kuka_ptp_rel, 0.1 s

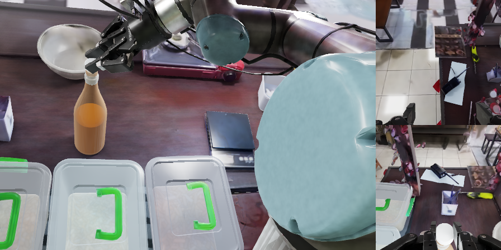R joints 88 -76 105 -118 -45 87, 550 -22 303, 0 71 -70, 100 0 1, 28. L joints 108 -113 107 -111 -98 -163, 380 555 510, 46 0 -89, -1 -100 0, 88. Camera -1 -2 860, 56 -27 -79, -16 -96 22

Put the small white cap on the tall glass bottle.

R: PTP_REL {A1 0.04, A2 -0.21, A3 0.63, A4 -1.35, A5 -0.08, A6 1.12}
R: GRIP(0.0)
